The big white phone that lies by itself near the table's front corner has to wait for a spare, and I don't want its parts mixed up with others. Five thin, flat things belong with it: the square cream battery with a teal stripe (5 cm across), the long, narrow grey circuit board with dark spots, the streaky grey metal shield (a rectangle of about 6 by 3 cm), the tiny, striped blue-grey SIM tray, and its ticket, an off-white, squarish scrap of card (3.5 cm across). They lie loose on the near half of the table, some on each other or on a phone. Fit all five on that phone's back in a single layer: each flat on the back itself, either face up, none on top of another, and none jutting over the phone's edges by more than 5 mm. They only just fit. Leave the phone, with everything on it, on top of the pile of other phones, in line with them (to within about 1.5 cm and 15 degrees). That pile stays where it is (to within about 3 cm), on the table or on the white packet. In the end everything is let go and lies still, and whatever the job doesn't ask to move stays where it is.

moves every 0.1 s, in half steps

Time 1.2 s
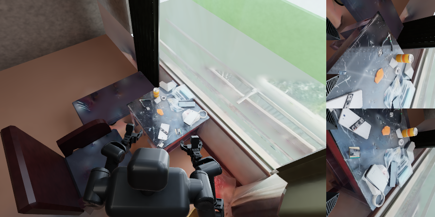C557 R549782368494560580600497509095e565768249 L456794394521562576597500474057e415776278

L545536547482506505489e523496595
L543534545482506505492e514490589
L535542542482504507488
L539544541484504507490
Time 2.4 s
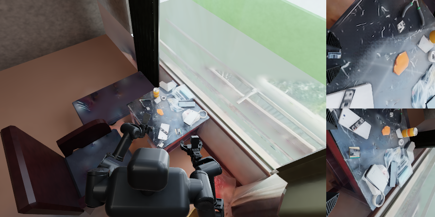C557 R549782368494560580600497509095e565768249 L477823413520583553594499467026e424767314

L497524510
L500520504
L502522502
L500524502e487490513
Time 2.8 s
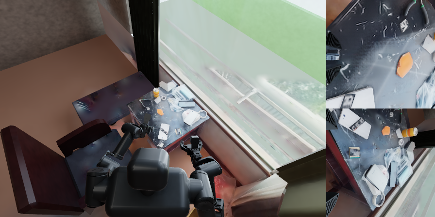C557 R549782368494560580600497509095e565768249 L477827414519583552594499466026e423766316

L498518502498502502500e483488515
L492516505
L500514502
L500518500
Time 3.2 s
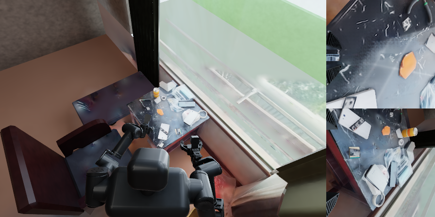C557 R549782368494560580600497509095e565768249 L477830414519584552594500466026e421765318

L500514500
L500508500e491492509
Le491492509
L494502502
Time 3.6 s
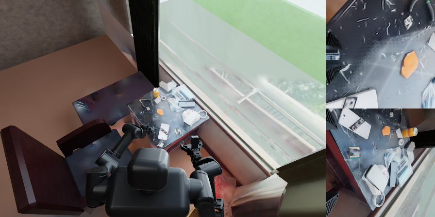C557 R549782368494560580600497509095e565768249 L477832414519584551594500466026e420764319

hold
hold
hold
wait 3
L498514500
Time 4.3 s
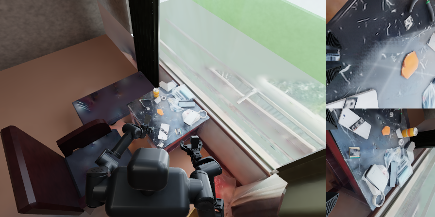C557 R549782368494560580600497509095e565768249 L477832414519584552594500466026e420764319

L498530500
L500524498
L502510498
L502502498498500500479
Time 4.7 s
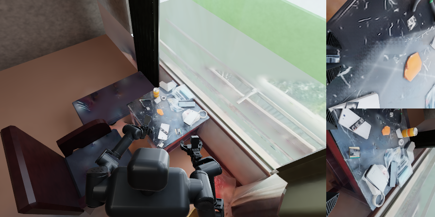C557 R549782368494560580600497509095e565768249 L477835415518583552594500466024e420764319

L502502498498500500479
L500502496498500500485
L498504498498500500494
L500504498500500500494
L500502498500500500494
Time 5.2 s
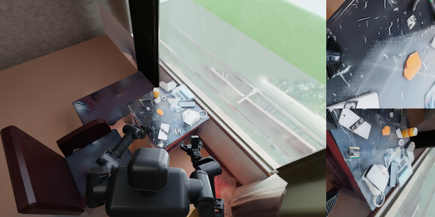C557 R549782368494560580600497509095e565768249 L477835415519584552594500466012e420764319

L500490496
L500476496
L520462493500498500490e498498504
L541452489502494498490e510500501
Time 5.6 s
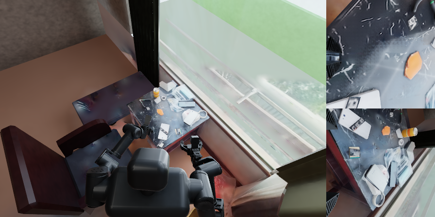C557 R549782368494560580600497509095e565768249 L478832412517585550595501468012e421764319

L561462480504496498490
L572472473502494498490
L568480469500494498490
L568482471502494496490e530506492
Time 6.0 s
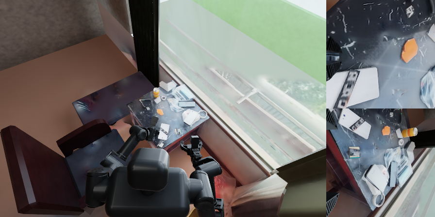C557 R549782368494560580600497509095e565768249 L490827406514584552596501472012e428766316

L566488471502492496490e526504494
L564490471502494498490
L564494471502494498490
L554498474
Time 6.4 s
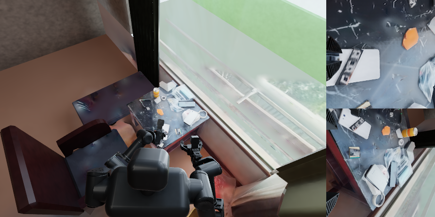C557 R549782368494560580600497509095e565768249 L502827401512584553597500477012e434767315

L547500479500496498490e516496505
L537498485e505490516
L526496492502498502490
L518502497
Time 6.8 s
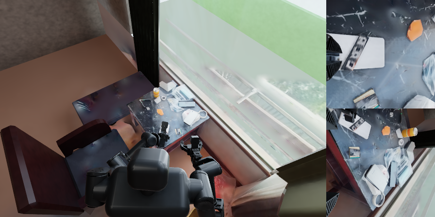C557 R549782368494560580600497509095e565768249 L507827397511584553598500479012e436766315

L518504499
L516504499502498498490
L514504499e493490517
L514504497e491488521
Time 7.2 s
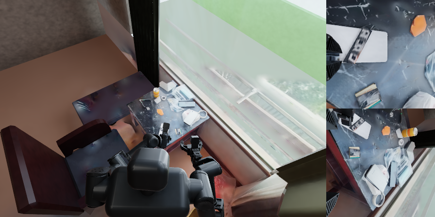C557 R549782368494560580600497509095e565768249 L511829395512584552598499480012e437766316

L506504504
L508502501
L508500501
L508494501e499494510
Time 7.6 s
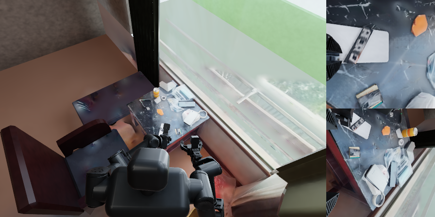C557 R549782368494560580600497509095e565768249 L512831395511584553598500480012e436765318

L506494504e497494510
L501494508
L502494506
L502494504
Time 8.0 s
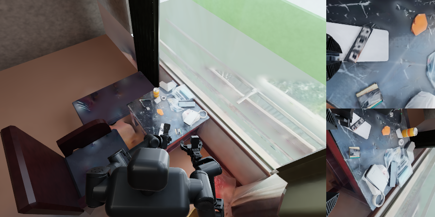C557 R549782368494560580600497509095e565768249 L512831395511584553598500480012e436764319

L502494504
L502496502
hold
hold
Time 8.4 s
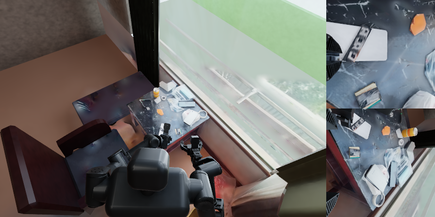C557 R549782368494560580600497509095e565768249 L512830396511584553598500480012e436764319

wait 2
L500508498
L500516498500504500490
L500514496
Re514496499 L496506498e495494508
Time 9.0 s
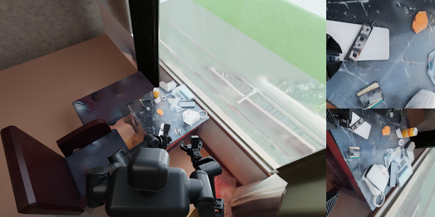C557 R549782368494560580600497509095e565768249 L512832395512584553598499478012e435764319

Re514496499 L498502500500500500514e495494508
R504502500 L496500504500500502507
L498500500500500502505
hold
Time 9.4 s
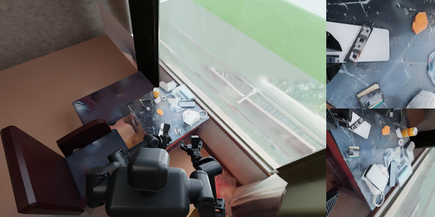C557 R549782368494560580600497509095e567768249 L512832395512584553598500478019e435763320

hold
hold
hold
hold
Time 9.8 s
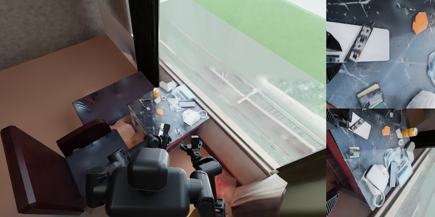C557 R549782368494560580600497509095e567768249 L512832395512584553598500478019e434763320

L502486500
L502470500
L492448505
Re530488498 L478432508
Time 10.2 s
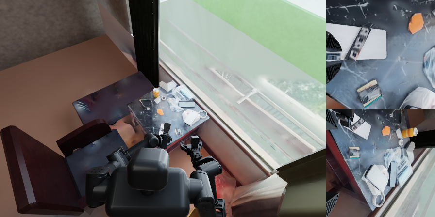C557 R549782368494560580600497509095e567768249 L512827394512584553597500478019e434763320

Re538484499 L481454509e469488518
R502504504496498496500 L473462510504498498500e459488517
R491504509492496499500 L452460507504498502500
R487498515492496499500 L442452508504496500500
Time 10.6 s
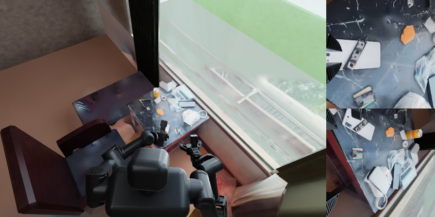C557 R548783369493564577599497511095e570768255 L505817395511583554598500479019e425762323

R483498521488492497492e512516589 L441454510504496500500
R478500528484488495492e558494608 L434464509504494500500
R488500533483490493493 L432468509506494500500
R484508529479490493491 L430472507504496500500e437492492
